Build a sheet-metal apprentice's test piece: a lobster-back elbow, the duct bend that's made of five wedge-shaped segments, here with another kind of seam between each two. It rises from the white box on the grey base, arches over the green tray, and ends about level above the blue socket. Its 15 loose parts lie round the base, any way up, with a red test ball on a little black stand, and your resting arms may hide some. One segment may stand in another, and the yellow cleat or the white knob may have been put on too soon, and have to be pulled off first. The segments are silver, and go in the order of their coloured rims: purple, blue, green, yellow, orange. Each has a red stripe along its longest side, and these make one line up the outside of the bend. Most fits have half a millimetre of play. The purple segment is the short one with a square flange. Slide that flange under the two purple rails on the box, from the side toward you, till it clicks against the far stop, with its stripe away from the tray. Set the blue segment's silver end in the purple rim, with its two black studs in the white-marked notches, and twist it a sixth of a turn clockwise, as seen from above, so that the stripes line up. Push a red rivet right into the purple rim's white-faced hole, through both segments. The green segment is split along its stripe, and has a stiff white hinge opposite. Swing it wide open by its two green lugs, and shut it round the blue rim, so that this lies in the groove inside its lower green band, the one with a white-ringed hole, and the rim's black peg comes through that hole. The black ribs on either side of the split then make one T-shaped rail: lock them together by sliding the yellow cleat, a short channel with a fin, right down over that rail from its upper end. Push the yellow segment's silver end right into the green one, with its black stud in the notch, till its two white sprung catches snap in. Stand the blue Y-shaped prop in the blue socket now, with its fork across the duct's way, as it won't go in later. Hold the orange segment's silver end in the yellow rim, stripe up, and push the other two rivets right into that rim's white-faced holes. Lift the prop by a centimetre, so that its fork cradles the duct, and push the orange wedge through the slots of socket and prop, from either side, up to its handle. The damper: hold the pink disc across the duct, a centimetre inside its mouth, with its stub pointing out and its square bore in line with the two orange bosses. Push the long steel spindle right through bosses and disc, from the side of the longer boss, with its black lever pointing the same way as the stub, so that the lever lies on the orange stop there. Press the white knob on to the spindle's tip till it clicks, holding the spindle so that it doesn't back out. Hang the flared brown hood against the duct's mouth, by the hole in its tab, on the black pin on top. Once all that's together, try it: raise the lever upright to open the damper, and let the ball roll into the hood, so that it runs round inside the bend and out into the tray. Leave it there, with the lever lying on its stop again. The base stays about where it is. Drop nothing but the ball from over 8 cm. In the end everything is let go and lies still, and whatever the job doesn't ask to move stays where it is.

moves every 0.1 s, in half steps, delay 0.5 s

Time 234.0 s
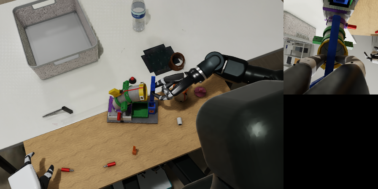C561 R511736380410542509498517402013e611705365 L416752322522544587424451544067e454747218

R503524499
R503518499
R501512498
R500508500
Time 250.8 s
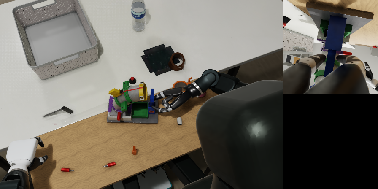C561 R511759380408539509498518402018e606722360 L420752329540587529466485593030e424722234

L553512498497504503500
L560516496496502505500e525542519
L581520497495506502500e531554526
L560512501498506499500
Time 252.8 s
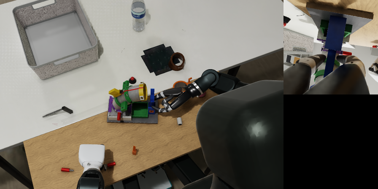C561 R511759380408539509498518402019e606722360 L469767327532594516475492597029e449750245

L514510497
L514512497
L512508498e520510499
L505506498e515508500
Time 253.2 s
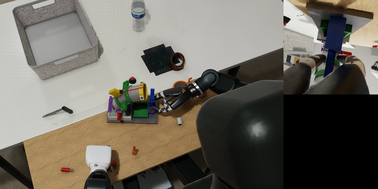C561 R511759380408539509498518402019e606722360 L473769326532594515477492597029e454754245

hold
hold
hold
hold
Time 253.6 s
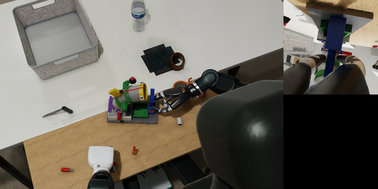C561 R511759380408539509498518402019e606722360 L474770326532593515476492597029e457755245

L498506499
L498512499
L500512500
L500512500
L502512501
L500510500
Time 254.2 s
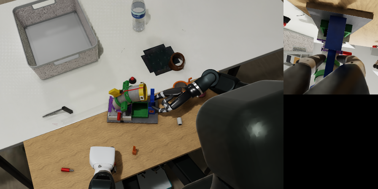C561 R511759380408539509498518402019e606722360 L475771326532593515476493597029e458756245

L502512501
L502514501
L503512499498502499500
L503512499
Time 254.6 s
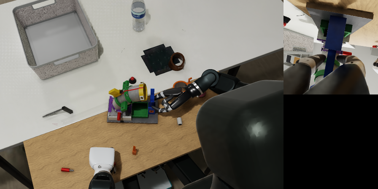C561 R511759380408539509498518402019e606722360 L474774326532594515476493597029e459756243

L502512501e511504494
L502510501
L503510499
L500512500
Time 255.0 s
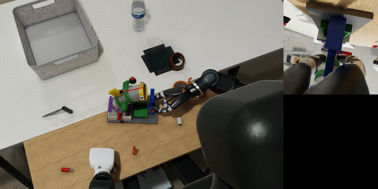C561 R511759380408539509498518402019e606722360 L474775326532594515476493597029e460756242

L500514500
L502514501
L500500500
L500500500500500500500
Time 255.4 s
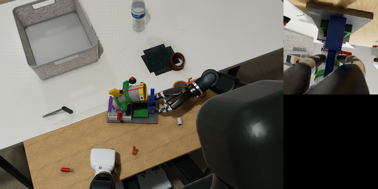C561 R511759380408539509498518402019e606722360 L475778326532594513477494597029e461757242

hold
hold
hold
L500502500500500500474
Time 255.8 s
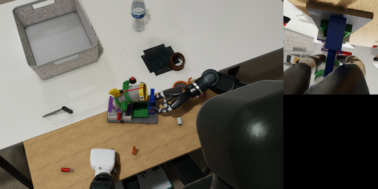C561 R511759380408539509498518402019e606722360 L475778327532593515477493597029e461757241

L500502500500500500474
L500500500500500500494
L500500500500500500494
L500500500500500500494
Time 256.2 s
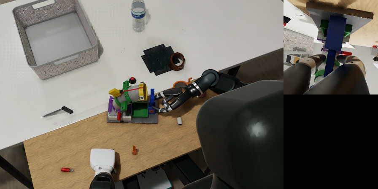C561 R511759380408539509498518402019e606722360 L475778327532593515477493597029e461757241

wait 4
L496466498
L493432497
L465438496504506502494
L436462493507510503494
L435486489502506505494
L434498486500514506494
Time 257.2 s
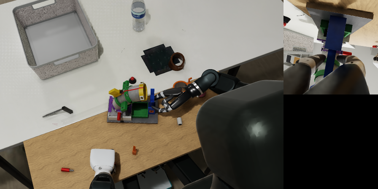C561 R511759380408539509498518402019e606722360 L475779326533594514477494597011e460757241

L432500492500528504494
L421502498499532508494e403418479
L418500505498532510494e404412497
L433492520496534509494
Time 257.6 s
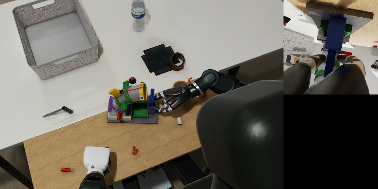C561 R511759380408539509498518402019e606722360 L469770325534593514481492598011e452752241

L443488533494534508494
L462482560495534507494e441432582
L478480580494534504494e432404608
L484478560498522504494
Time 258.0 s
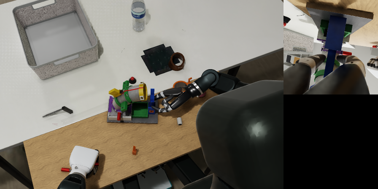C561 R511759380408539509498518402019e606722360 L457770324535593507504491600011e437740239

L495482559500510506494
L520494558498506499494
L537504558497506497494e501484572
L527496544e496476552
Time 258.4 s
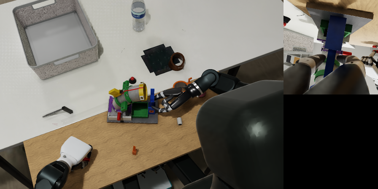C561 R511759380408539509498518402019e606722360 L452771330535594494525497597011e427730246

L518502531
L515510521
L515516517
L521514513e498484521
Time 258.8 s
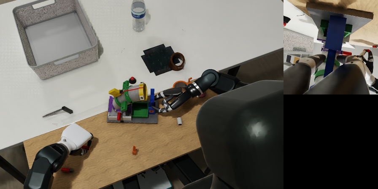C561 R511759380408539509498518402019e606722360 L452770339533594489532500595011e423722259

L515512511e492474520
L509506510
L502502512
L508504512
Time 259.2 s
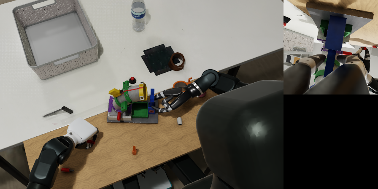C561 R511759380408539509498518402019e606722360 L456772345533594489533500594011e423720266

L509508510501500498494e498486516
L510504508e497484514
L500498504
L500494506
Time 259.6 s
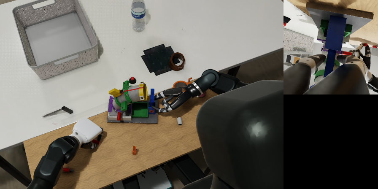C561 R511759380408539509498518402019e606722360 L458775346533594488534500594011e423719269

L498494504
L498496504
L500494504
L501496503
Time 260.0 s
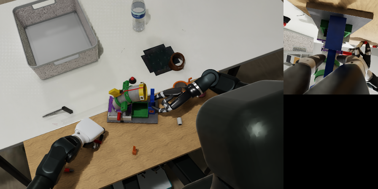C561 R511759380408539509498518402019e606722360 L460777347533594488534500594011e423717271

hold
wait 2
L500504500
L500510500
L500512500500502500494
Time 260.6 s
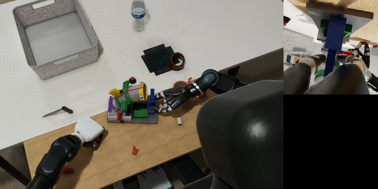C561 R511759380408539509498518402019e606722360 L460777347533594489534499594011e423717271

L500514500500504500494e495484511
L500514500e494480515
L497512501
L495506502
L496506498
L500500500
hold
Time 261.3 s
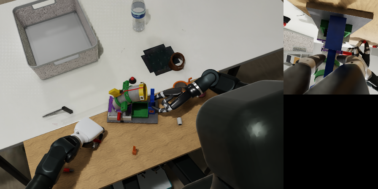C561 R511759380408539509498518402019e606722360 L460778348534593489535498594011e423716272

hold
hold
hold
L500502500500500500523
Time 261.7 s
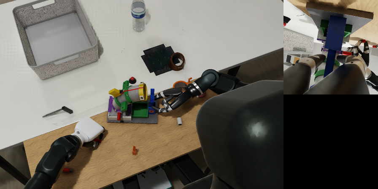C561 R511759380408539509498518402019e606722360 L460779348534594489535498594011e423715273

L500502500500500500523
L500500500500500500514
L500500500500500500506
L500500500501500498505
hold
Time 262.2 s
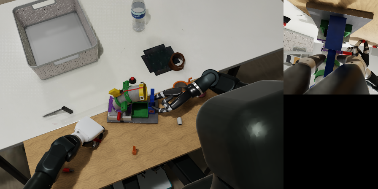C561 R511759380408539509498518402019e606722360 L460779349533594489535498594012e422715273

hold
hold
hold
hold
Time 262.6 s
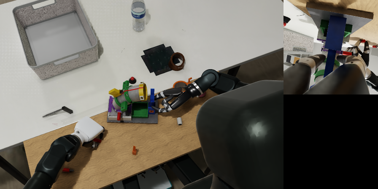C561 R511759380408539509498518402019e606722360 L459779349533594489535498594021e422715273

hold
L501476498
L499450497
L483450489500498504500
L469456485503494508500
L454476464500490511500e474456463
L445490449497488512500e474456453
L454498459496492509500
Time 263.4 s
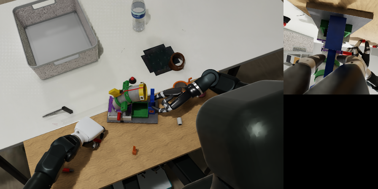C561 R511759380408539509498518402019e606722360 L461776347535593488536499593021e421713272

L456496460499492508500
L451498452498490510500
L452500448496490509500
L443498449496488509500
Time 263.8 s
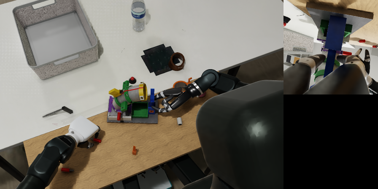C561 R511759380408539509498518402020e606722360 L453769343530595491530500595021e418707267

L449498451498490510500
L452498454498490510500
L466500467497492507500
L474506474498494506500
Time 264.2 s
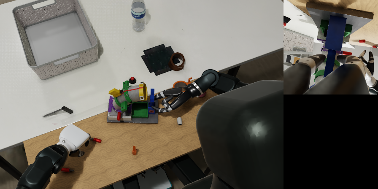C561 R511759380408539509498518402020e606722360 L447769336527596491526502597021e415702260

L478510480500496504500
L480512481
L482510482498496504500
L483510484498496504500
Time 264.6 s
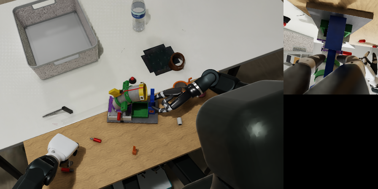C561 R511759380408539509498518402020e606722360 L438768327522597490519505598021e413698252

L486508488
L486508488498498504500
L484508487
L487508488
